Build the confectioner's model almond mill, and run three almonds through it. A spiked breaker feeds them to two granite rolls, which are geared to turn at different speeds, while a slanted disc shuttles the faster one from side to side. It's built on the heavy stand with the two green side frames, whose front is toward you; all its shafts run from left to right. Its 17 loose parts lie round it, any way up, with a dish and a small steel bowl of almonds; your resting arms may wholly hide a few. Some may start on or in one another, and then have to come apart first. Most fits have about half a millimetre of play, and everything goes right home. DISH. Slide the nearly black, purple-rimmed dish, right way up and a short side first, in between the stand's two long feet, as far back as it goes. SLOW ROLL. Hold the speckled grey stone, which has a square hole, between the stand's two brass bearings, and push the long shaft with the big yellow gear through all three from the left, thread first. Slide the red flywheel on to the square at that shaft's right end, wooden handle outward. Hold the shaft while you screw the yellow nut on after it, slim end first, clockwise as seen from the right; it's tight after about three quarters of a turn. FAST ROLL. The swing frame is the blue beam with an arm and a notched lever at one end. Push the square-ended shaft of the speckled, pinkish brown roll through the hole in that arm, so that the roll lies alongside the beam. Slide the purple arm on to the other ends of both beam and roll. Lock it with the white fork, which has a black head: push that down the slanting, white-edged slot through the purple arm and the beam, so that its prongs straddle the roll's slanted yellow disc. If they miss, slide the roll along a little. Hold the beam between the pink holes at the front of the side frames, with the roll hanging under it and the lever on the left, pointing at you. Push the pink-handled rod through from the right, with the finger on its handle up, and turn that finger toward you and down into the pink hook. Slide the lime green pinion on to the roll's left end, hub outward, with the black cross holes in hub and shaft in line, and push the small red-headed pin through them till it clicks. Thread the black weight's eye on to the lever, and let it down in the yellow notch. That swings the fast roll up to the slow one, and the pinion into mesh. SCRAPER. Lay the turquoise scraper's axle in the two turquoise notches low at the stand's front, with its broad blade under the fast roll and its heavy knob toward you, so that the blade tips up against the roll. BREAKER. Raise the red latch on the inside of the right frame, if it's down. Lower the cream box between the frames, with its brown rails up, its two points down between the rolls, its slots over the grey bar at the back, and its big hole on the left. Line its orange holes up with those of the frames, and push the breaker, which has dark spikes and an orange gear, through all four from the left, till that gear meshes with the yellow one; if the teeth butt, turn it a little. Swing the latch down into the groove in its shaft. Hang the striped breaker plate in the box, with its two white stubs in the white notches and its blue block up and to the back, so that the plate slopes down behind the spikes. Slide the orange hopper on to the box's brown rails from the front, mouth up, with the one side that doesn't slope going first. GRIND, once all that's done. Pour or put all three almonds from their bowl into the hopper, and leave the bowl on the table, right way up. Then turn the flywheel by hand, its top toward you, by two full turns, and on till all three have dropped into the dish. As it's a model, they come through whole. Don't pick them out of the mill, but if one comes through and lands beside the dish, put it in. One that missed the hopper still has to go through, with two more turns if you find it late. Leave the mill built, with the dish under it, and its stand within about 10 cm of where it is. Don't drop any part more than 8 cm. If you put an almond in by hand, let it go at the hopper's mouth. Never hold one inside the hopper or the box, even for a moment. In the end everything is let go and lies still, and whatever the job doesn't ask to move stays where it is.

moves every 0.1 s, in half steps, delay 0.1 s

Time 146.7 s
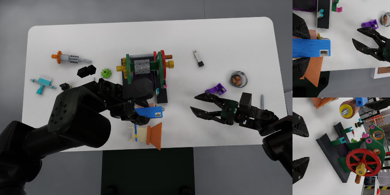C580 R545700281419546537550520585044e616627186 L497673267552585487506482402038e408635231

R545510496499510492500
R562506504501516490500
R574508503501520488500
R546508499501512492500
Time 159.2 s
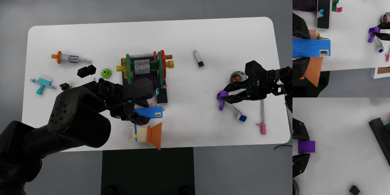C580 R578709289447584497530522593026e615609218 L497673267552585487506482402038e408635231

R502500500500500500488
hold
hold
hold
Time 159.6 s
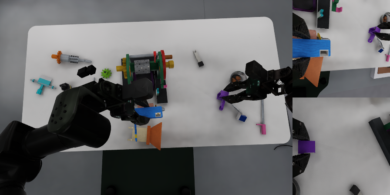C580 R578709289446584497530522593026e615609217 L497673267552585487506482402038e408635231

hold
R500478502
R500458502
R500446504514498499490
R496446504526496499490
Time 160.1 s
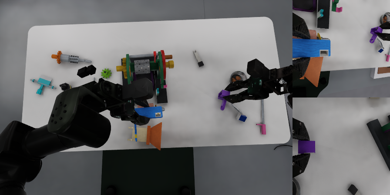C580 R578703290447585500530519594026e618605214 L497673267552585487506482402038e408635231

R489452493532494497490
R479460488535492495490
R470466479533492495490
R462468476532492497490
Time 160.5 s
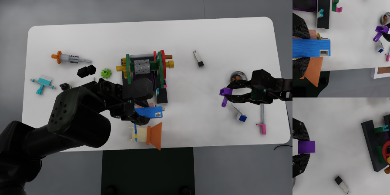C580 R574693290450584523526489596026e624597202 L497673267552585487506482402038e408635231

R453472471532490497490
R449476467532492497490
R441474464532492497490
R440476460532492497490
